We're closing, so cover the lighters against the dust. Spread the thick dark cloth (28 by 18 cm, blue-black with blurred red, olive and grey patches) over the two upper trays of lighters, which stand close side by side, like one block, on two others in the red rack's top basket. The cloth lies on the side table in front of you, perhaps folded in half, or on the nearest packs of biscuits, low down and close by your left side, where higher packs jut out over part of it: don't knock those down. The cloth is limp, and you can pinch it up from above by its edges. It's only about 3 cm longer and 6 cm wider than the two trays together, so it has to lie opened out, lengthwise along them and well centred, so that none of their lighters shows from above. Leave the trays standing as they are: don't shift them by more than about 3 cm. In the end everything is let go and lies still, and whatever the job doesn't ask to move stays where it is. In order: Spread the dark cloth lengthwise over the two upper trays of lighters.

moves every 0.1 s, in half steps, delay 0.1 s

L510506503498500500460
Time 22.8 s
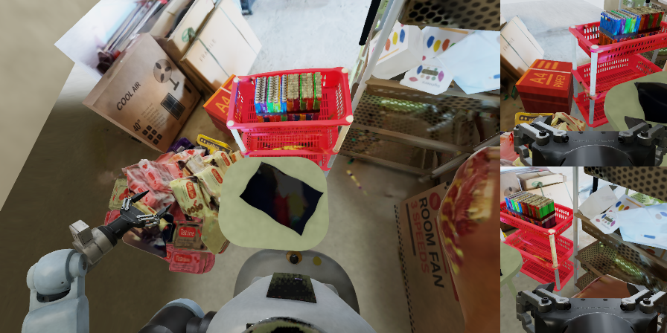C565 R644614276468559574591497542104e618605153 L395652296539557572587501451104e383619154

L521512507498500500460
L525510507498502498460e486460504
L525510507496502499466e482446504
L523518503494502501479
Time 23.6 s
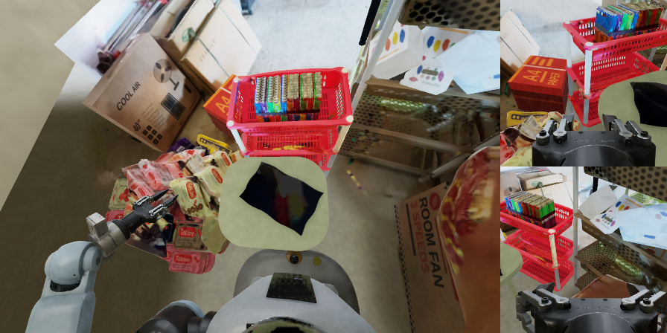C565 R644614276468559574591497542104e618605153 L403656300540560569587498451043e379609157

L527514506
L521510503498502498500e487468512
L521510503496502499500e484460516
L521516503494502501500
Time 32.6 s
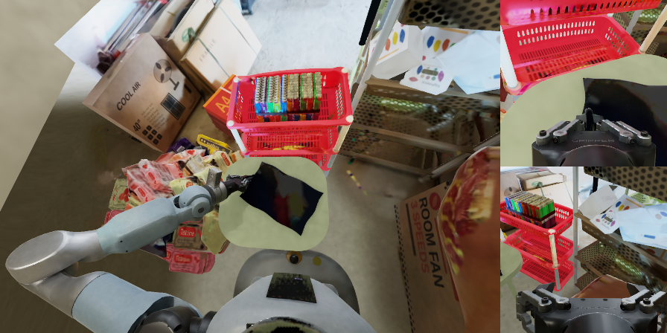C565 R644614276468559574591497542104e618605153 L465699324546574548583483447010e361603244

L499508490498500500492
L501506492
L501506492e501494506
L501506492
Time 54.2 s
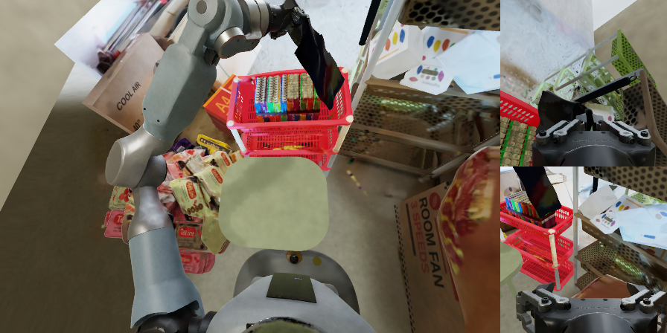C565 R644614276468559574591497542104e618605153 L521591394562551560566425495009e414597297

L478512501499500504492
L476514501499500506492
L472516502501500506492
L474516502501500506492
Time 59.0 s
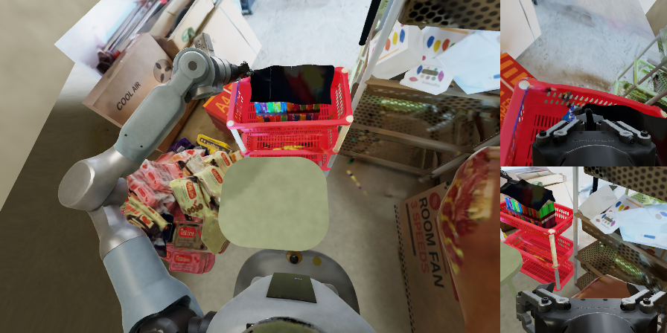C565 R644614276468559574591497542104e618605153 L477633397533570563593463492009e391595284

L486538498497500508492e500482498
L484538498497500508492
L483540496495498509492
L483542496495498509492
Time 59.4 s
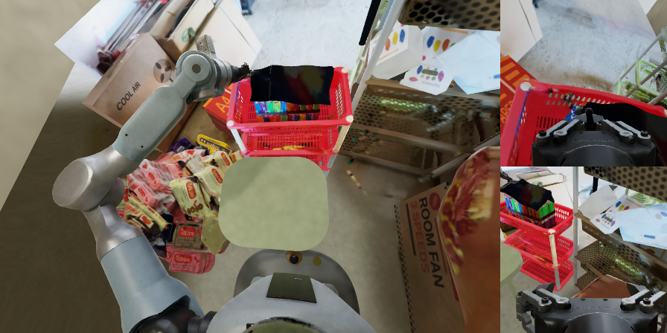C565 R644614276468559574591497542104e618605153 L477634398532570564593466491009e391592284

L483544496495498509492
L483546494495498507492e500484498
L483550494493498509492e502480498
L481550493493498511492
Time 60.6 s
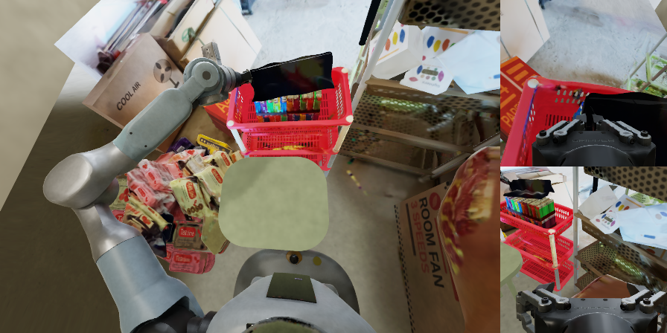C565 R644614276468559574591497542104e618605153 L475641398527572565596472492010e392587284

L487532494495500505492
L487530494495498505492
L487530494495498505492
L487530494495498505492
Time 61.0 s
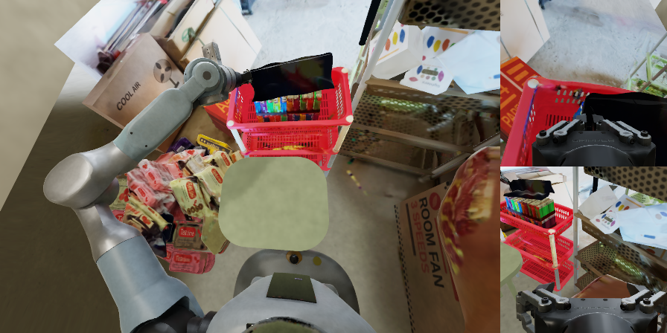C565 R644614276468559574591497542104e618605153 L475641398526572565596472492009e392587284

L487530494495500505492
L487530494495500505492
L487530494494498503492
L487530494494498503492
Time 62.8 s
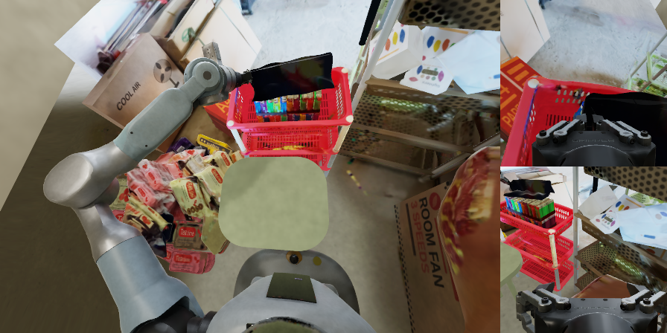C565 R644614276468559574591497542104e618605153 L475641398526572564596473492009e392587284

L487530494495498505492
L489530493495500505492
L489530493494500503492
L487530494494498503492
L487530494495498505492
L489530493495498505492
L489530493495500505492
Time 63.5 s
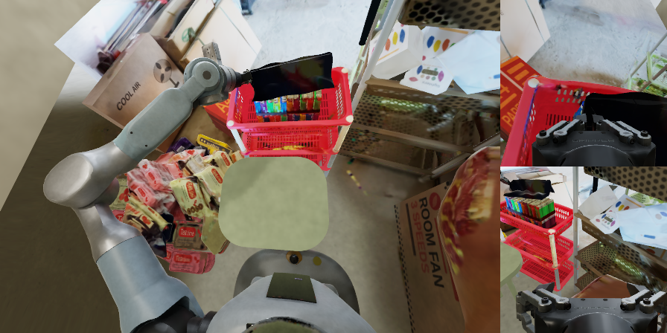C565 R644614276468559574591497542104e618605153 L475641398526572564596472492009e392587284

L487530494
L487528494
L489528493
L489530493
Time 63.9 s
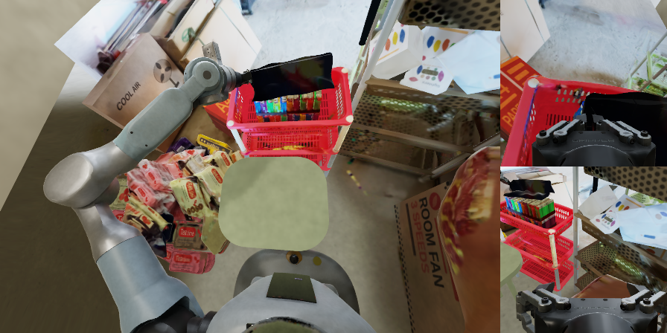C565 R644614276468559574591497542104e618605153 L475641398526572564596473491009e392587284

L489528495505496503492
L489526495513494504492
L493524493523494505492
L493522493531492506492
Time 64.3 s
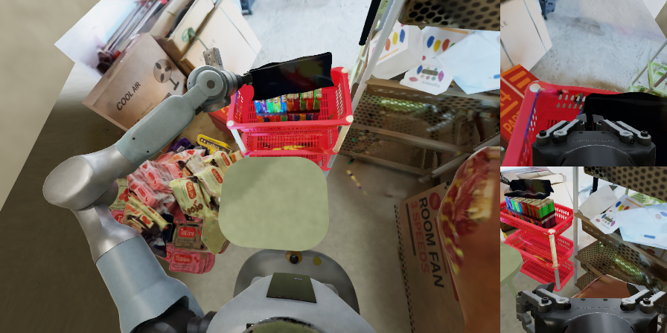C565 R644614276468559574591497542104e618605153 L474641399523566571596474492009e391589283

L501520490531494506492
L506518487531494506492
L505514491533494506492
L507514491533494506492
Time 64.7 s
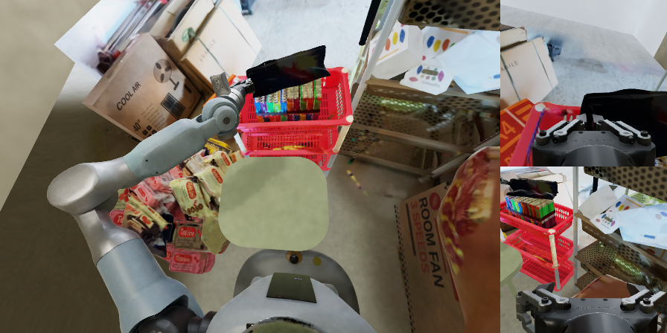C565 R644614276468559574591497542104e618605153 L473640399517545588598480492009e388593281

L505512493533492504492
L507510493533494504492
L505512493523496503492
L501516496514496502492
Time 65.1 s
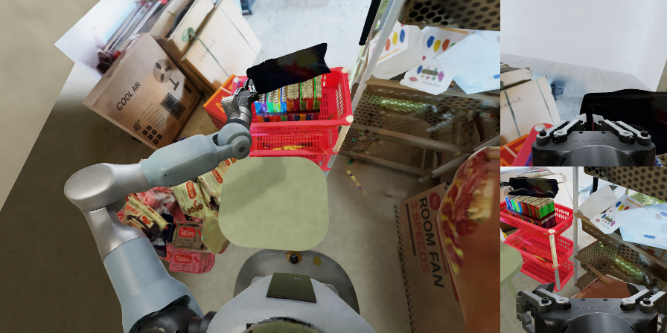C565 R644614276468559574591497542104e618605153 L474640399511522597599485492010e390598283

L500508498506498501492
L500512498
L498504500
hold
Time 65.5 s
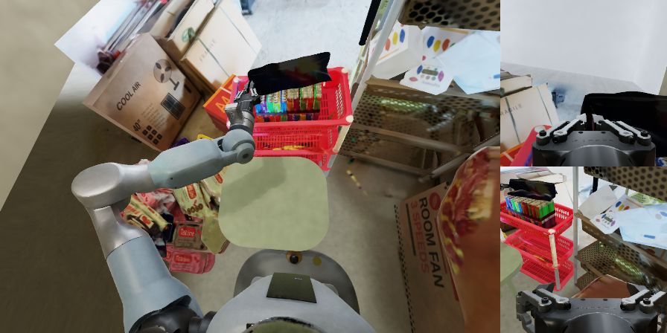C565 R644614276468559574591497542104e618605153 L474641398510517598599486492010e391600284

hold
hold
hold
hold
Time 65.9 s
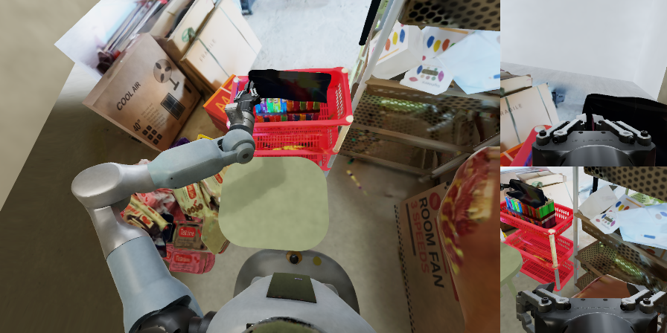C565 R644614276468559574591497542104e618605153 L474641398510517598599486493010e391600284

hold
hold
hold
hold
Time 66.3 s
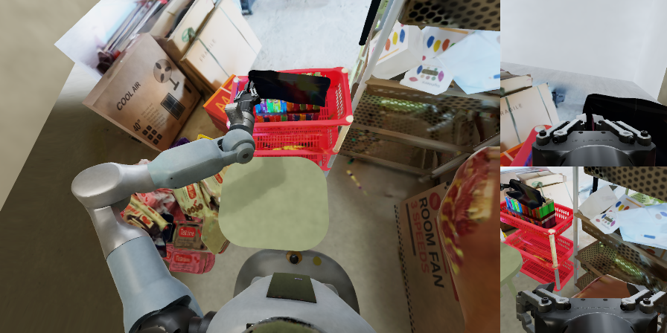C565 R644614276468559574591497542104e618605153 L474641398510518598599486493010e391600284

L503500495494500503492
L509498493487500506492
L509496493490500503492
L509496493490502503492
L509498489485502506492
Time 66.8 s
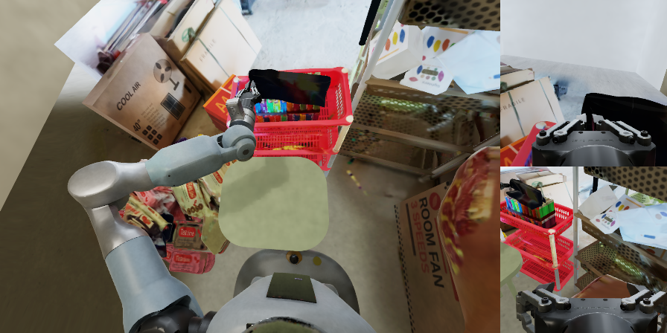C565 R644614276468559574591497542104e618605153 L475641397509524597599488494010e391597285

L509494489483502506492
L507496493488500504492
L507498493487502506492
L505500491481502507492
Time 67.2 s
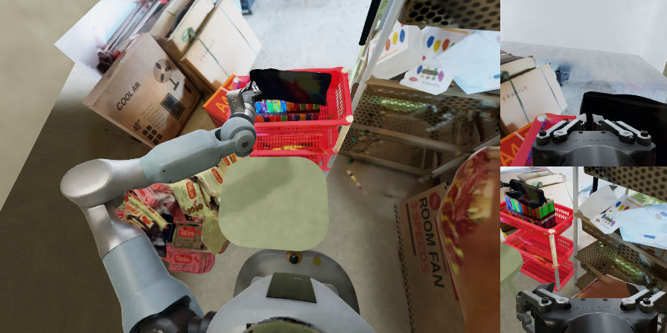C565 R644614276468559574591497542104e618605153 L476640396508535593599491494010e392594285

L505498491481502507492
L503500492479502507492
L503502490477502509492
L501502492483502506492
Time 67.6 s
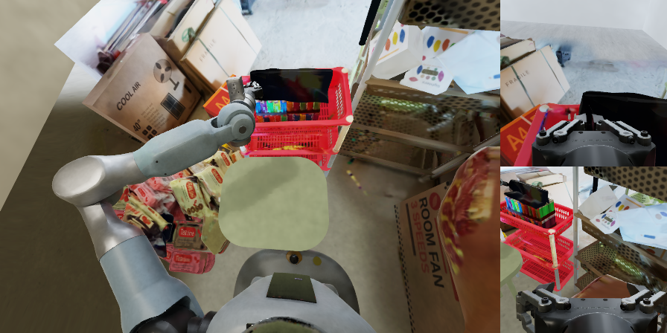C565 R644614276468559574591497542104e618605153 L477640394507549587600496494009e393589285

L501504490479502507492
L498508488473502510492
L499504494483502508492
L497508494481502509492
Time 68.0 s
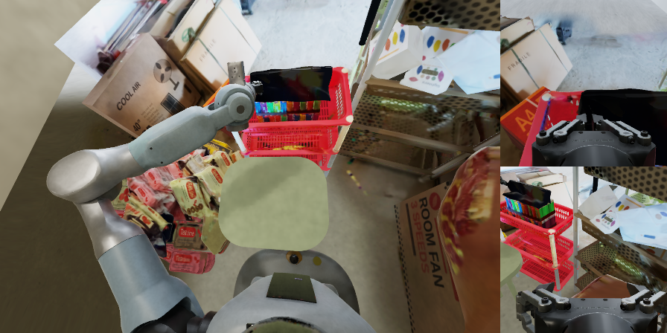C565 R644614276468559574591497542104e618605153 L477640392505562578600500493009e396584286

L496512488473502510492
L497510492481502507492
L497512494485502506492
L497514490481502509492
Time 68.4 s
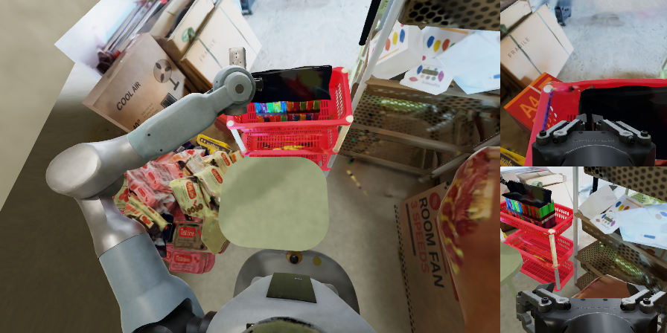C565 R644614276468559574591497542104e618605153 L477639391503572569600504491009e400581288

L497512492487502506492e517478504
L497514494494500503492e506486499
L497514494
L497514494
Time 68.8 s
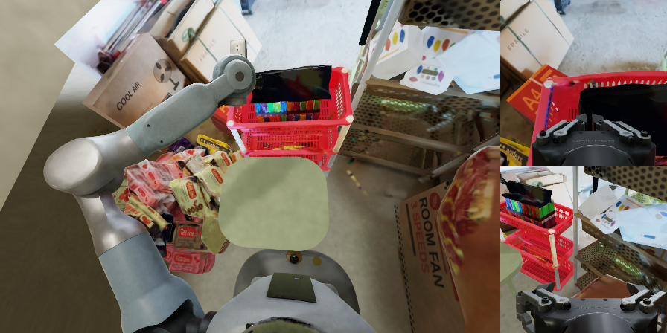C565 R644614276468559574591497542104e618605153 L476639391502576565599506491009e402578288

L497514494
L497514494
L499512494
L499512496
L499512496
L499512494
L499510494
L499510494
L499510494
L499510496
L499510496
L499510496
L499510496
L500504498
L500500500
L500500498498502500534
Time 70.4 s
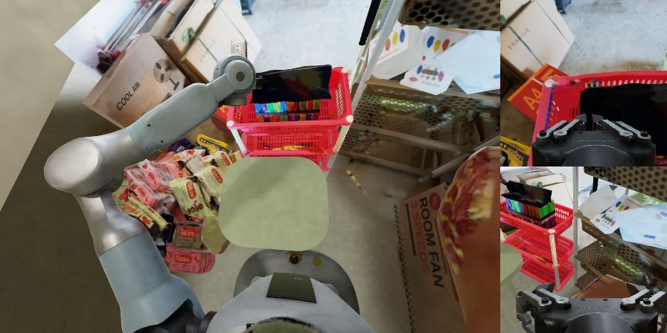C565 R644614276468559574591497542104e618605153 L476640391501576565599506491009e403578288

L500500498500500500534
L502498502502500500527
L503492504502500498510
L501490504
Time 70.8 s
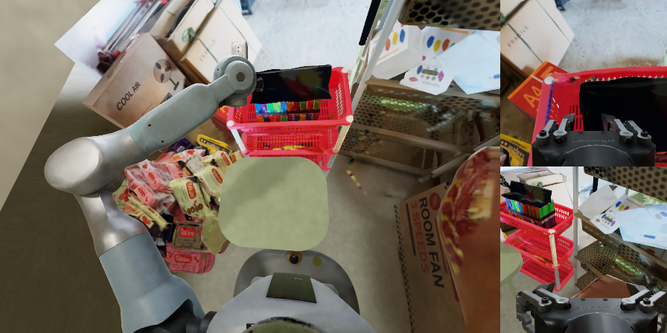C565 R644614276468559574591497542104e618605153 L476641390501577563599507490041e403578288

L501490504e502490498
L501492504
L501494504
L499494494
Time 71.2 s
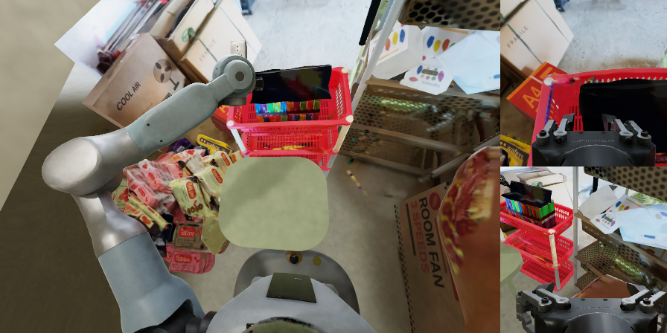C565 R644614276468559574591497542104e618605153 L476640390501577564599506490042e402577288

L498490488
L498490484
L500490486500500498500
L501494492
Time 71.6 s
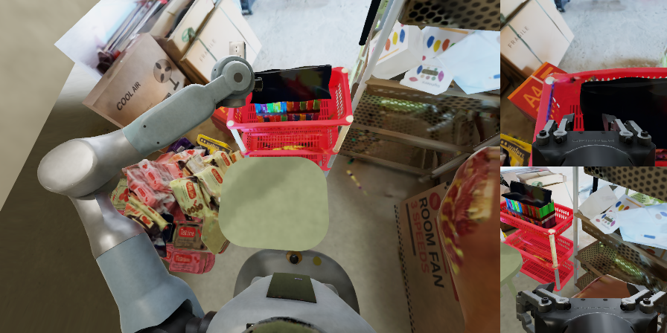C565 R644614276468559574591497542104e618605153 L476639388502577564599506490042e401576287

L499496492501500494500e490484487
L496498488501500490500e482486484
L492498489499500492500
L496500488499500492500
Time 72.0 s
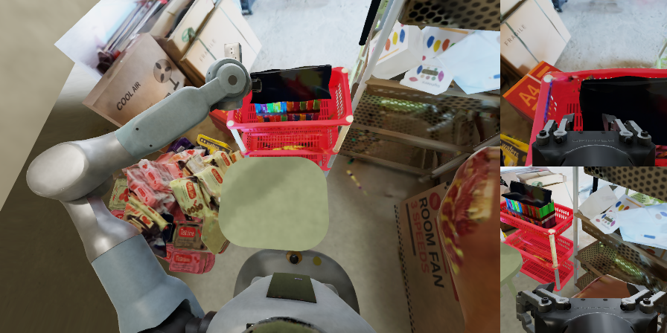C565 R644614276468559574591497542104e618605153 L475638386505577564600501490042e398575285

L501498490499502492500
L501498490499502492500
L500498488499500492500
L501500492
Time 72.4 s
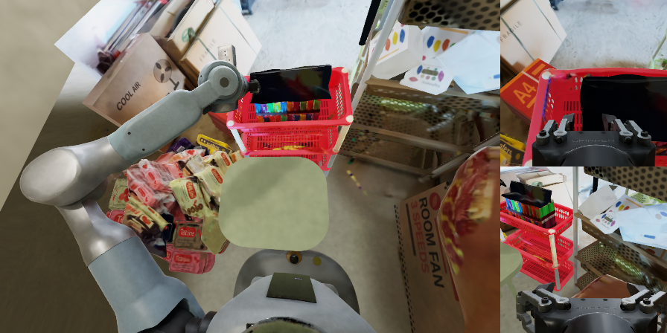C565 R644614276468559574591497542104e618605153 L475638384509577563599496490042e395576283

L501500492499502492500
L501502490498502488500
L495502491498500488500
L498502488498502488500
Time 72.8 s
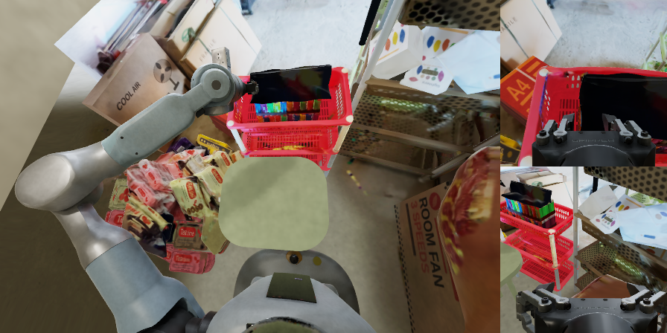C565 R644614276468559574591497542104e618605153 L474638383515576563599490489042e392577281

L498502488498502488500
L499504490499500490500
L501502494
L504502497
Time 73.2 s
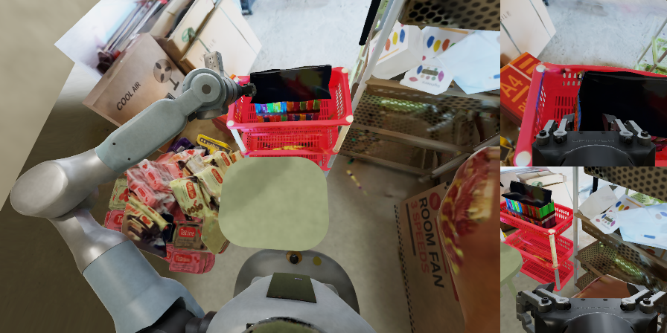C565 R644614276468559574591497542104e618605153 L474638381520576562598483489042e388579278

hold
hold
hold
hold
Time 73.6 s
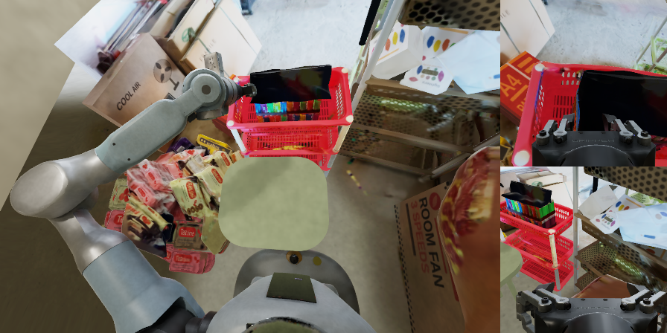C565 R644614276468559574591497542104e618605153 L474638381521576562598482489042e388579278

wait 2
L501506504
L501514508
L499520510
L499520510
L499516510
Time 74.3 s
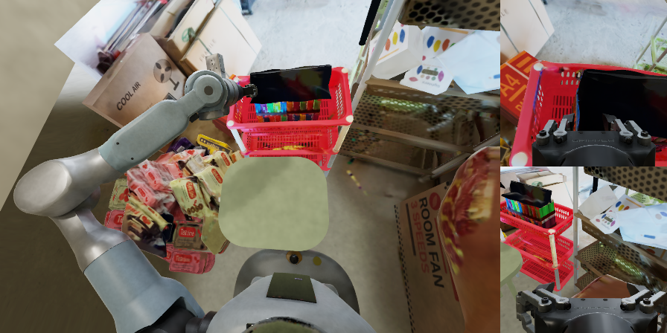C565 R644614276468559574591497542104e618605153 L475641382521575562598482489042e388580279

L499514508
L499514508
L499512508
L499512506
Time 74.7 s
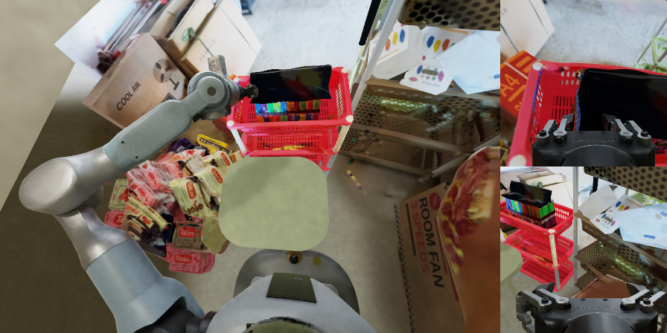C565 R644614276468559574591497542104e618605153 L475643384521575562598482489042e389581280

L499510506
L501512504
L501510504500498502500
L499510504
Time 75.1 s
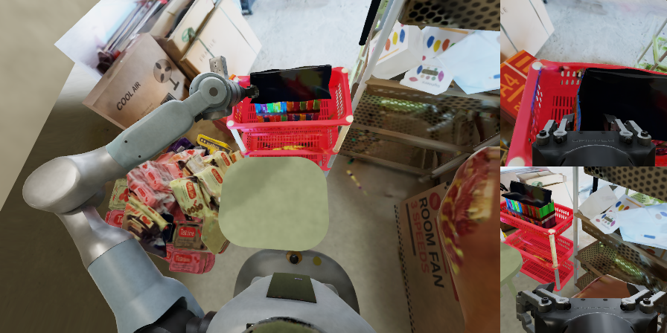C565 R644614276468559574591497542104e618605153 L475645385521575562598482489042e390581281

L499510504
L497512505
L501512504
L501512504e504492501
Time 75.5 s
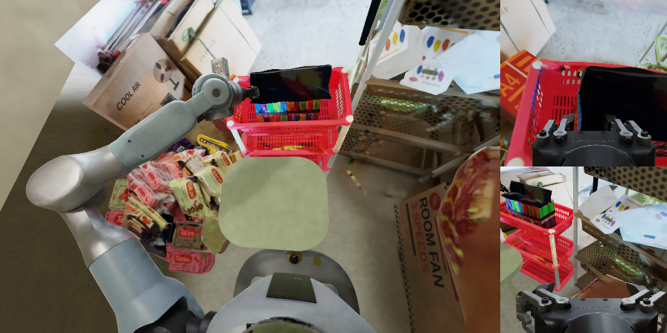C565 R644614276468559574591497542104e618605153 L475646386520576562598483490042e391581281

L501512504e504492501
L498510502
L496510501500500500460
L496508501500500500460
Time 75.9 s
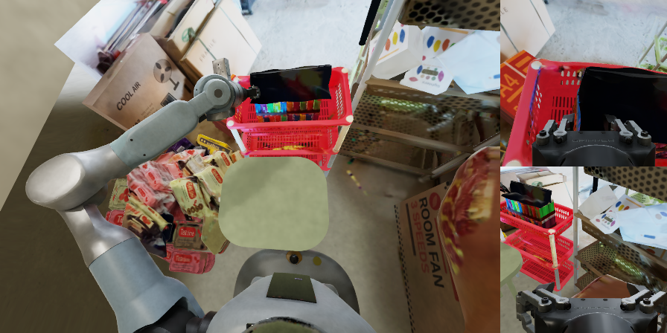C565 R644614276468559574591497542104e618605153 L476647387521575563598482489037e391581282

L492510499498498502469
L501512494496502501486
L505512491498502500492
L503512494498502500492
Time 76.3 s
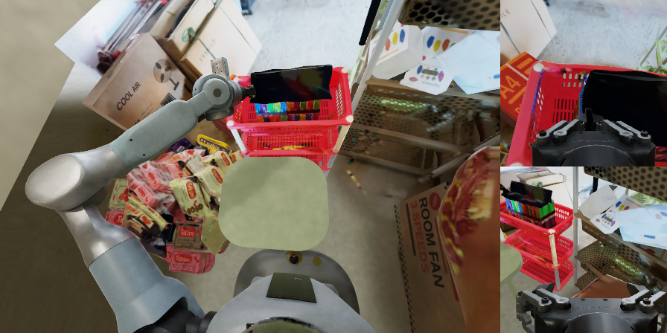C565 R644614276468559574591497542104e618605153 L475647388520575564598482490010e391581282

L503510494498502500492
L503508494
L501508494
L501508494
L503508495
L501508496
L501508496
L501506496
L501506496
L501506496
L501506496
L501506496
L501506496
L501506496
L503506504
L502506512
L503504520498498500492
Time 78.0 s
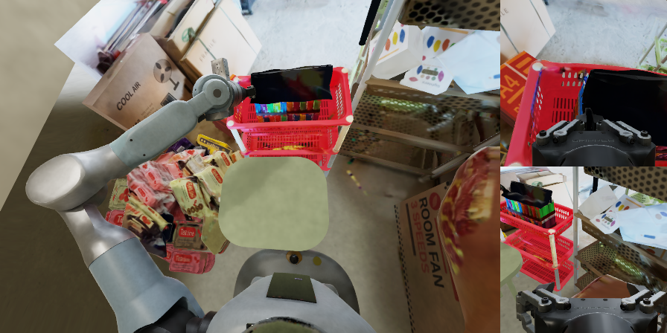C565 R644614276468559574591497542104e618605153 L475647388520575563598482489010e391581282

L499504524
L495502525
L491502523500496500492
L489502524
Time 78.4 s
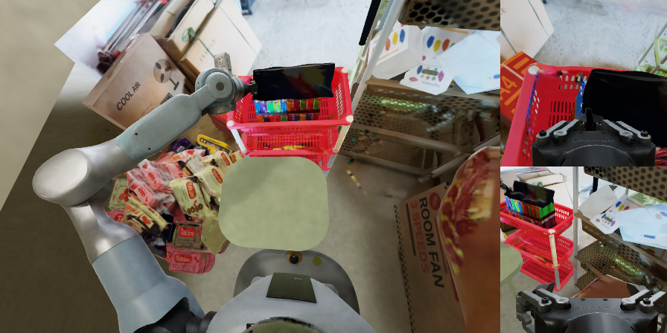C565 R644614276468559574591497542104e618605153 L477647391521575562598482489010e394581284

L489502524
L489502524
L486500518
L486500516500494502492e508490503
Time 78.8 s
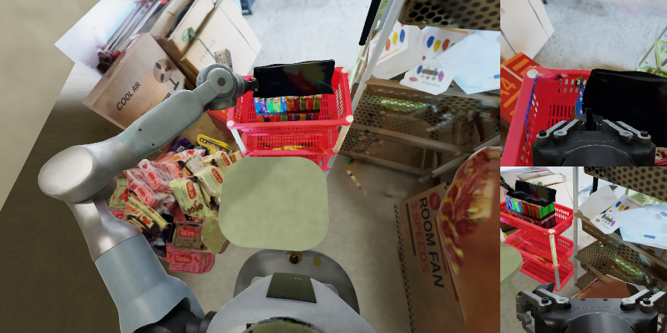C565 R644614276468559574591497542104e618605153 L477647394521575562598482490010e396581285

L486500518e510488503
L487498520
L484498518
L484498518
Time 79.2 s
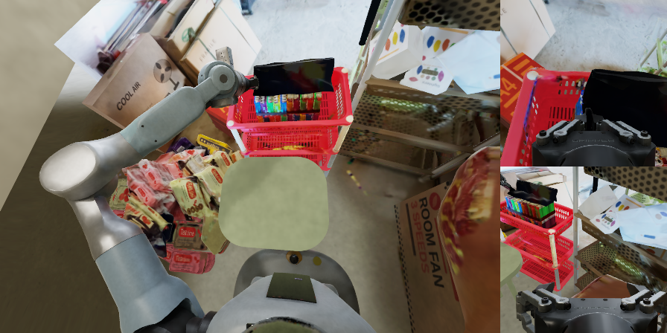C565 R644614276468559574591497542104e618605153 L477647396520576562598482491010e398579286

L484498518
L486498518
L486498518
L486498518
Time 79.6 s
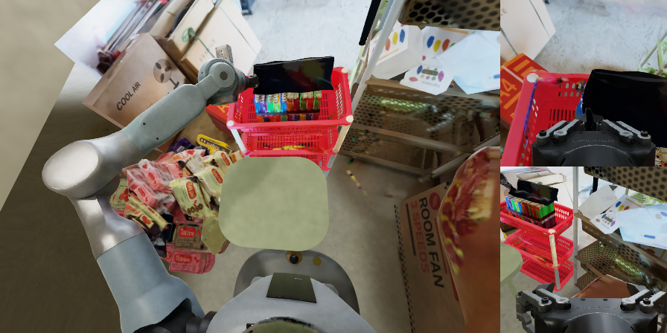C565 R644614276468559574591497542104e618605153 L477647398520576562598482491009e399579287

L486498518
L486496518
L487496520502494502492
L486496518
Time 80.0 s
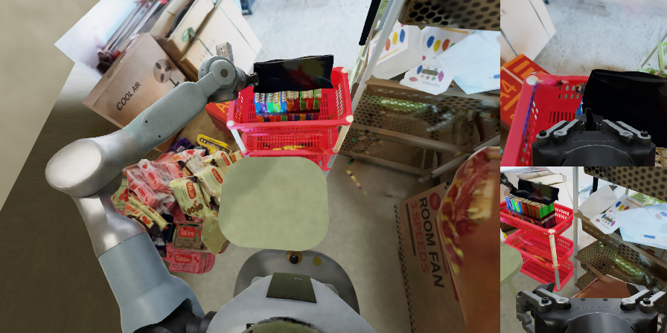C565 R644614276468559574591497542104e618605153 L477647400520576562598482491009e400580288

L486498512
L485496508
L487496508
L487496508
L487496508
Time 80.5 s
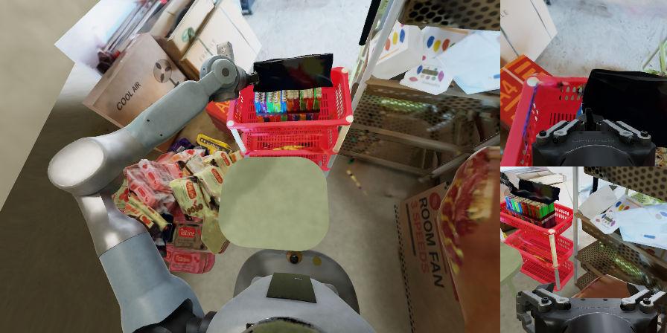C565 R644614276468559574591497542104e618605153 L477647401519576563598482492009e401580288

L487496508
L489498506
L492498503
hold
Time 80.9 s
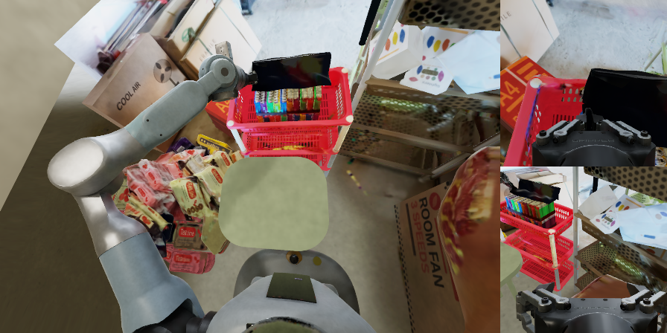C565 R644614276468559574591497542104e618605153 L476647401518575563598482493009e401580288

hold
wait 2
L501498504
L501498508
L501500510
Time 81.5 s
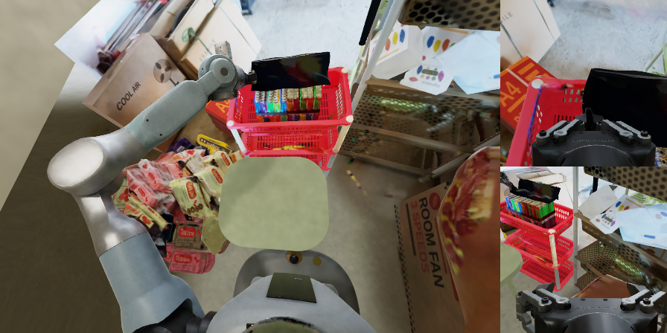C565 R644614276468559574591497542104e618605153 L475647402517575563598483494009e401580288

L505500509
L507500507
L507500505
L509500505
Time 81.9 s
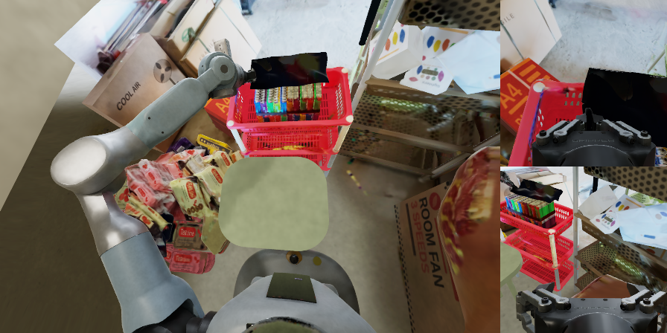C565 R644614276468559574591497542104e618605153 L475647404517575564598483494009e402580289

L509502507
L509502505
L510500501e508490501
L510500499e506490501
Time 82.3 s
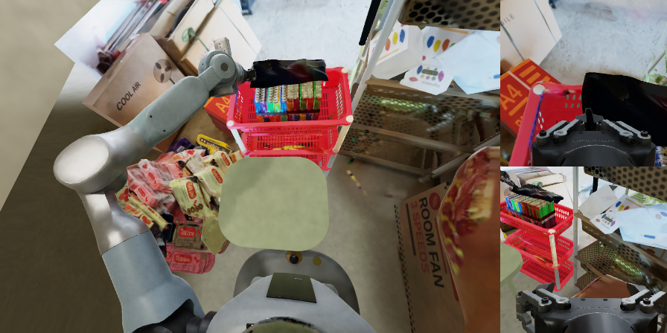C565 R644614276468559574591497542104e618605153 L474647406517575564598483494009e403580289

L510500497
L510500497
L510500497
L510500497
L508500497
L508500497
L508500497
L506500497
L504500499
hold
